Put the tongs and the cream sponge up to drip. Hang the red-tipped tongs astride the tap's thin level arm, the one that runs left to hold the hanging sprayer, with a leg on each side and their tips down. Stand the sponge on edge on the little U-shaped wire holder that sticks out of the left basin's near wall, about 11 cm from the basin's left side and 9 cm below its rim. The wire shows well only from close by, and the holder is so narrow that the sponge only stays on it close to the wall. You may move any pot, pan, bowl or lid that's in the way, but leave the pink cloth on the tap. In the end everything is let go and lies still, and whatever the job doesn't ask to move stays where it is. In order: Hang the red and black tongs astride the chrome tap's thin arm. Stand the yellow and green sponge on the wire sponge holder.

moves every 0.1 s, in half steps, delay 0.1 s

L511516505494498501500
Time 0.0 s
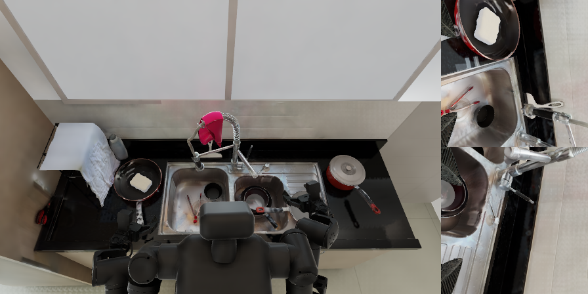C556 R587789388479557579596497527095e576782270 L419793360521557579597500475095e428755230

L521534510490498501500
L538544518488500501500e446510525
L542554520484498502500e437518538
L546558518482498502500
L546554520484498502500
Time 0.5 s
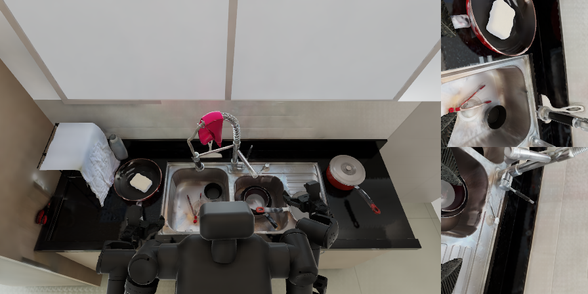C556 R587789388479557579596497527095e576782270 L425806363516568571598499479095e420760237

L549552523484500502500
L547552526484498502500e484558578
L547550528486498501500e494556581
L545554524484498502500
L547554524484498502500
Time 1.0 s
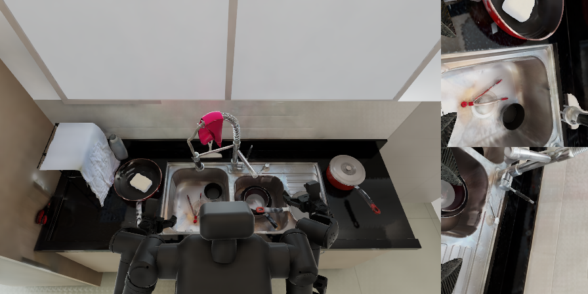C556 R587789388479557579596497527095e576782270 L435821367511580560598499483095e418773255

L549552527484498500500
L547554526484496500500
L545552528484496502500e494524577
L538558522482496502500e489518575
L533560525482496504500
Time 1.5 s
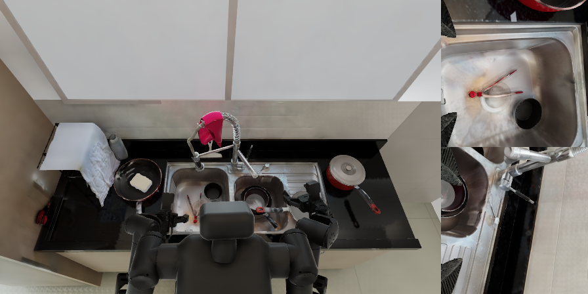C556 R587789388479557579596497527095e576782270 L446835372508588547599498487095e423783273

L540558522482498502500
L530532515490500499500
L526534516490498501500
L534548517484496504500e523510552
L548556519482496502500e526508564
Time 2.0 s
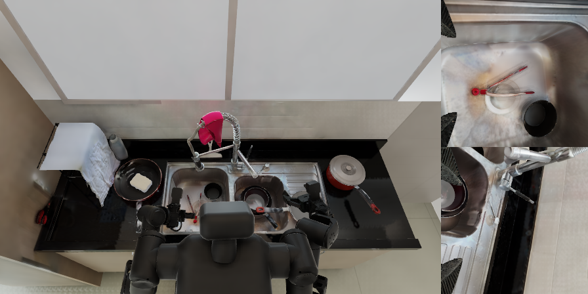C556 R587789388479557579596497527095e576782270 L453846375505593537599499489095e427786285

L540554520484496502500
L538548516486498501500
L528538515488498501500
L523528514490498501500e500496540
L519522512492498501500e487494535
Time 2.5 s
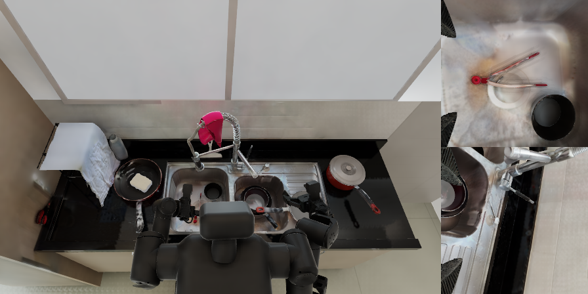C556 R587789388479557579596497527095e576782270 L462859379503597523600499493095e433787298

L507516505
L507512505496500502500
L509514505
L511512505496500500500e478492520
L508510503e470490521
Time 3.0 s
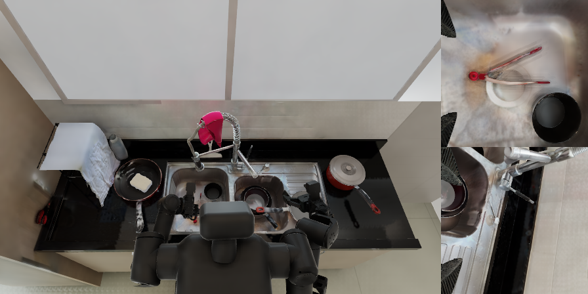C556 R587789388479557579596497527095e576782270 L466863380503598519600498494095e432786303

L498510504
L504508504498500500500
L504508504496498500500
L507508505e478490522
L506504503e474490517
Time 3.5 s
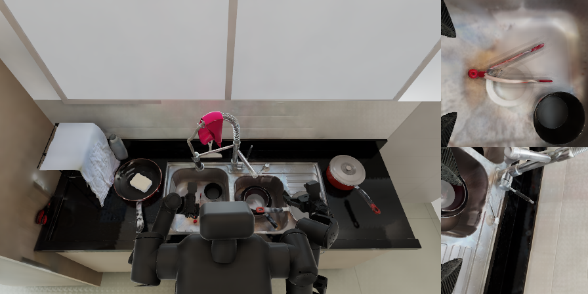C556 R587789388479557579596497527095e576782270 L467865381503599517600498495095e429785307

L492504501
hold
hold
hold
hold
L500516504498500500460
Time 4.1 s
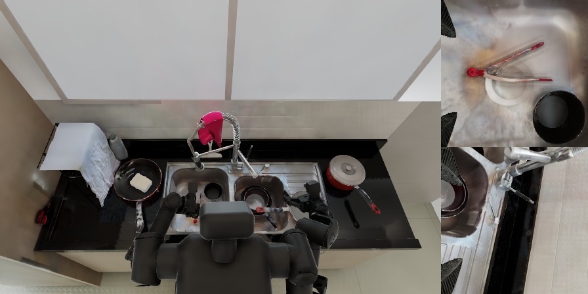C556 R587789388479557579596497527095e576782270 L466865381501599517600500494095e427783309

L501532506494500503460
L499552508492498503460
L501564512490498501460e509486547
L499554508492500503474e506486544
L495548511494500505484
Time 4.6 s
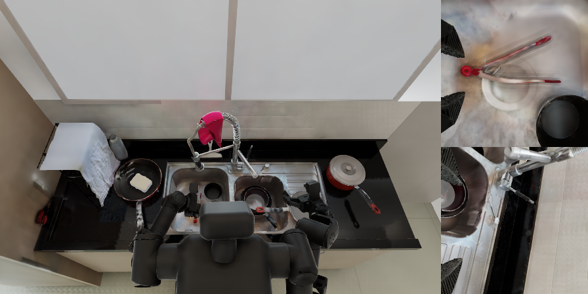C556 R587789388479557579596497527095e576782270 L466877382501599511600500495045e428782315

L497552508494500503494
L501546506
L500536504
L500524502
L500516500
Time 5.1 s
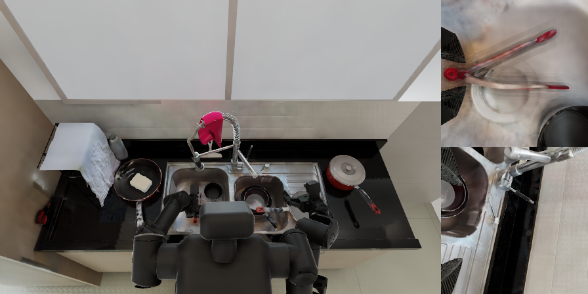C556 R587789388479557579596497527095e576782270 L465888384499600508600501495034e432780322

L502506502500500500465
L502502500500500500465
L502500502500500500475
L502500500500500500484
L502500500500500500484
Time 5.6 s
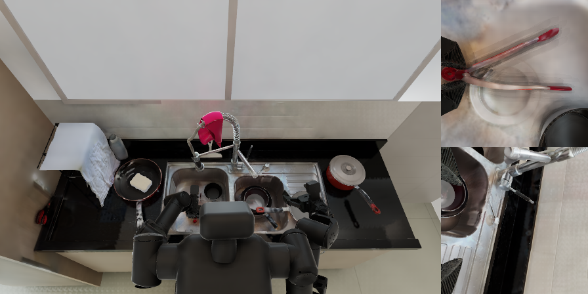C556 R587789388479557579596497527095e576782270 L465889384499600508600501495016e432780323

L502500500500500500484
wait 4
L500492500
L500482498
L506458495e473500487
L505440491502498496490e466502477
L513428493503496490490
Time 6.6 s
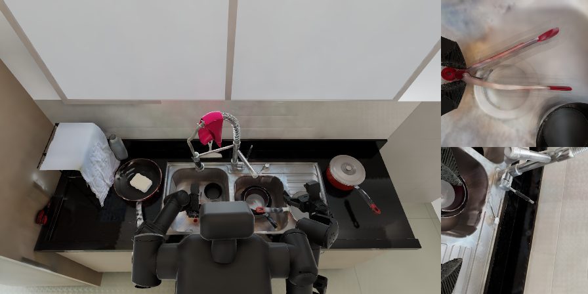C556 R587789388479557579596497527095e576782270 L467881384500600509600501496016e429780320

L521422488503492486490
L531418489506490479490
L539418488508488475490
L529442489504490481490
L520464494503492486490
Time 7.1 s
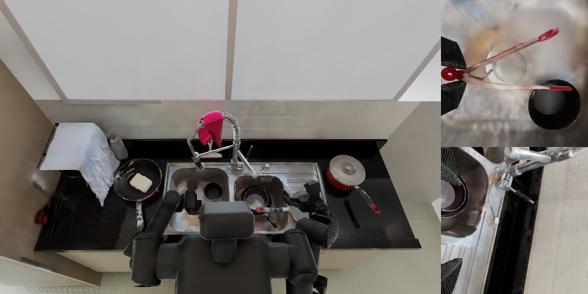C556 R587789388479557579596497527095e576782270 L475861381516598513599484504016e425782311

L508484497501496494490
L502496498
hold
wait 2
L512480497501496492490
L524458496503492486490
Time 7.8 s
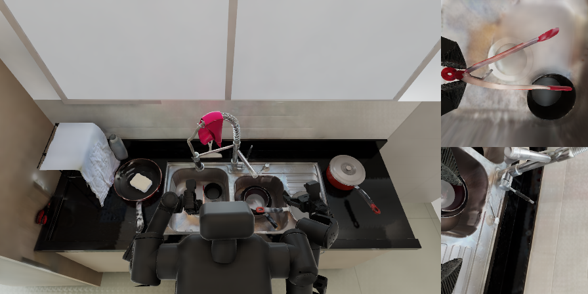C556 R587789388479557579596497527095e576782270 L476859381519597514598480507016e424783307

L539430492506486475490
L553410489507482467490
L555402489507480467490
L554400493507480467490e489502451
L552396499507480465490e484498459
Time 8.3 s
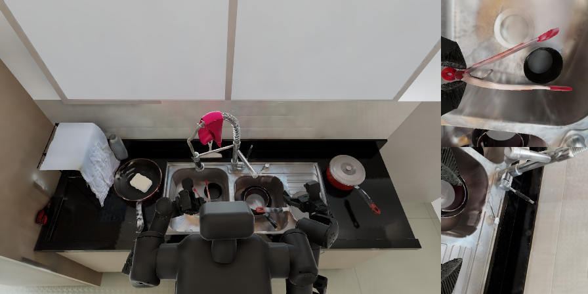C556 R587789388479557579596497527095e576782270 L490835379543587525586452520016e426785296

L546396499509482467490
L545394506509482467490
L545392510507482467490
L543390512507482467490e500500480
L545388512509482467490e494498482
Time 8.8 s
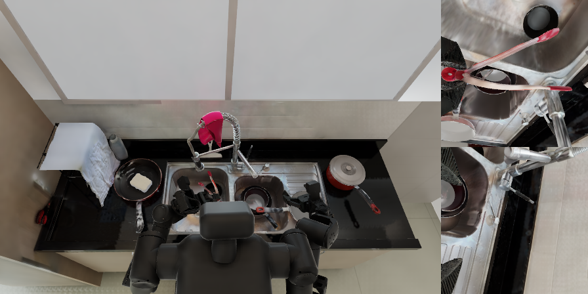C556 R587789388479557579596497527095e576782270 L502807382561569539562428530016e428786287

L545392508509484469490
L547390507507484467490
L544392518507482465490e525504491
L545394526507482465490e518504502
L539412544505484467490
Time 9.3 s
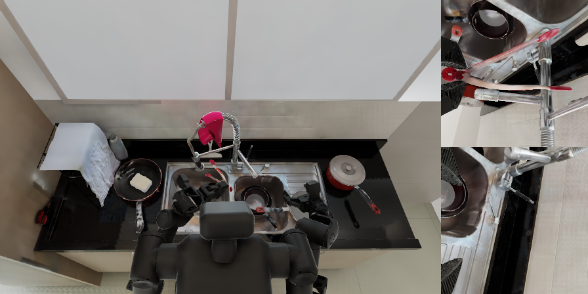C556 R587789388479557579596497527095e576782270 L511782386570549553536413533016e432787285

L535418569502486464490
L520446576497488466490e511502553
L511466573495492470490e487498556
L506482562496494478490
L504482560493496473490
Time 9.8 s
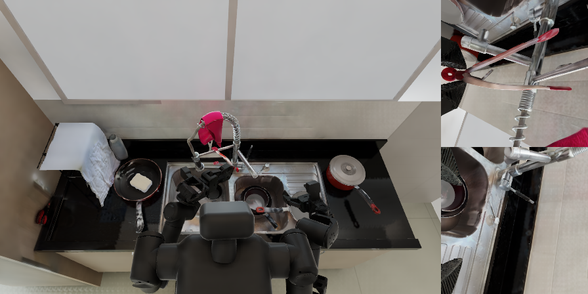C556 R587789388479557579596497527095e576782270 L518766404575527561503407537016e437788294

L500480560490496465490e488496539
L492488559489496465490e475494537
L491496551489498467490
L491496549487494465490
L489496547485492465490e496496517
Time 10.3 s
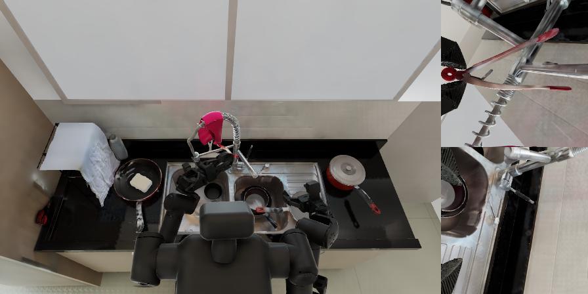C556 R587789388479557579596497527095e576782270 L516763417578508562472416546016e438787301

L488496539483488468490e491498511
L487502535479486474490
L493498529479484472490
L489500527479482472490e515502492
L486504523477482472490e505502493
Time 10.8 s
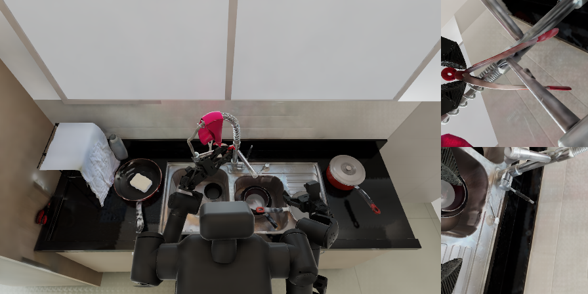C556 R587789388479557579596497527095e576782270 L513762427569499572443438554016e442788301

L490502519480482476490
L492500517479482474490
L491502513481484474490e515502492
L491500509488490483490e486500503
L496504504491494489490
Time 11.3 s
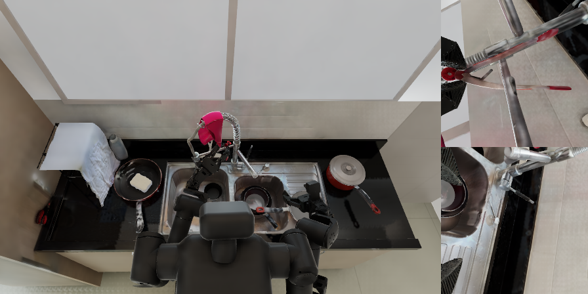C556 R587789388479557579596497527095e576782270 L509764431558499582425461553016e446788299

L495498509491492487490
L495502507488490485490e494500505
L493502507491490487490e481500508
L497502506493494491490
L499500506491494489490
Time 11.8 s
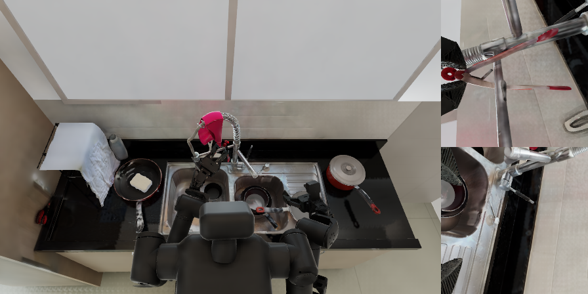C556 R587789388479557579596497527095e576782270 L508765433551500586417475550016e445788299

L498502504493494491490
Le486500505
Le478500506
hold
hold
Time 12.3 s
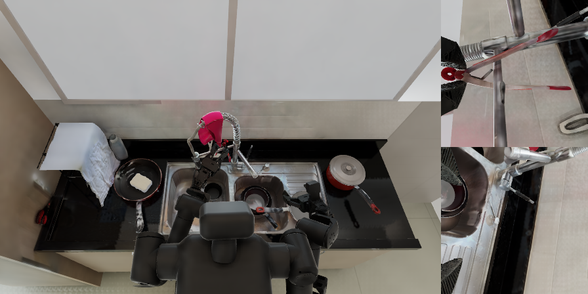C556 R587789388479557579596497527095e576782270 L507765434549501587414480548016e445788300

hold
L502500500500500500514
L500502500500500500506
L500502500500500500506
hold
L498500500500500500505e486500505
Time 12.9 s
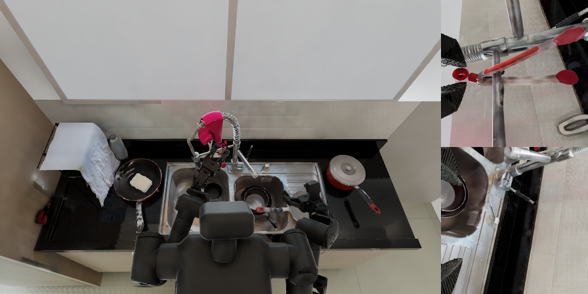C556 R587789388479557579596497527095e576782270 L507766434549501587415480548023e445788300

L500502500e486500505
L500500502502500502509
L500500500500500500507
L493502487500500500505
L485502473
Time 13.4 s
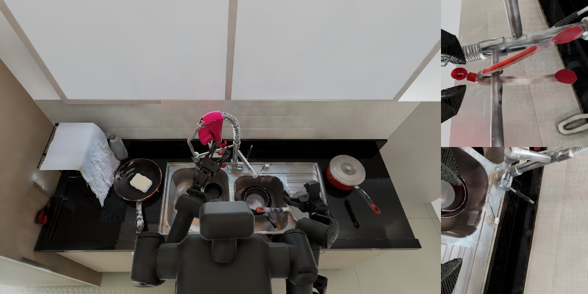C556 R587789388479557579596497527095e576782270 L507765433549501587415479548032e443788298

L477510454
L474512438498502502500
L478514444
L471518449495504511505
L460522446494506517505
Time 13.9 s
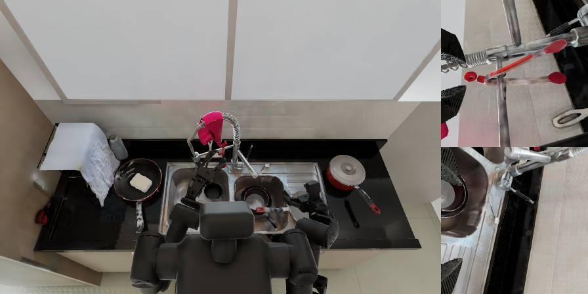C556 R587789388479557579596497527095e576782270 L502767422550503586416478549032e437788289

L454518446496506519500e463490449
L449526453494510523506e464490459
L442530462491510527505
L449520477494506523500
L452516481494510521507
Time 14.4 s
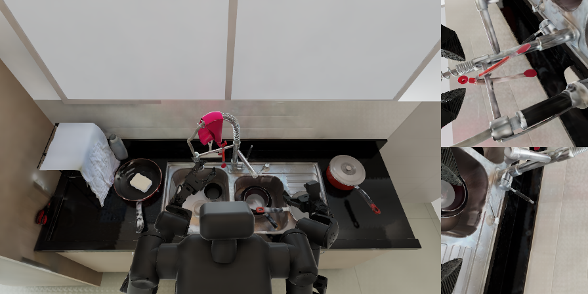C556 R587789388479557579596497527095e576782270 L489773410555519581427464558040e425785281

L442528480491514527506e465488495
L451518489494508521500e487494493
L451516495494508519508
L441524496492514525507
L446514503496508520505e475492514
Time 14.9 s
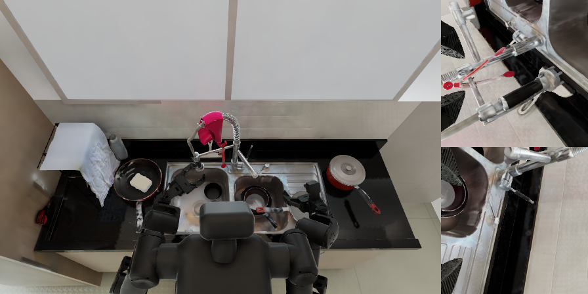C556 R587789388479557579596497527095e576782270 L478779406558535573441456568048e417782281

L448516507494510521509e484494520
L444522506490514523508
L445514511496508519506
L449514509494510519509
L440524506490516525508e465480532
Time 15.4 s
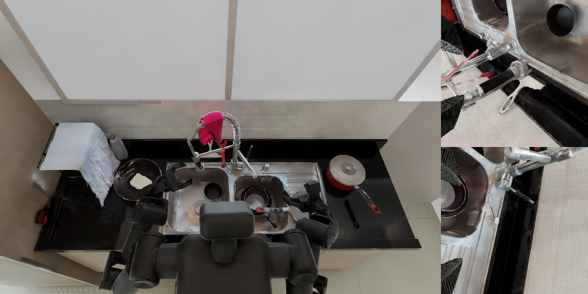C556 R587789388479557579596497527095e576782270 L464786406558553562459452578059e407778287

L447512511496510520506e480488526
L449514511494510519509
L440522508490516525507
L447516513494510521505
L449516513494510519508e473476529
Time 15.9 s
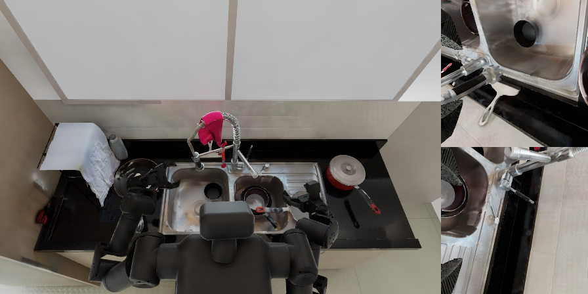C556 R587789388479557579596497527095e576782270 L451790408553567553477452584070e399772294

L443524510490516523507e467466533
L449516513494510519505
L449516513494512521509
L443524510490516525507
L449516513492510519505
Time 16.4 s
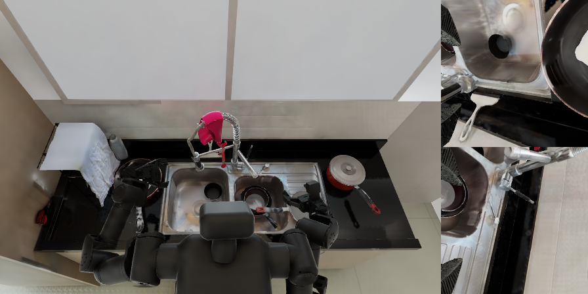C556 R587789388479557579596497527095e576782270 L436797409543581539499457590081e391764301

L451516513492510519508
L441522512490516525507e467448535
L449516513494512519505e469450529
L447516513494510521507
L439524512490514525505
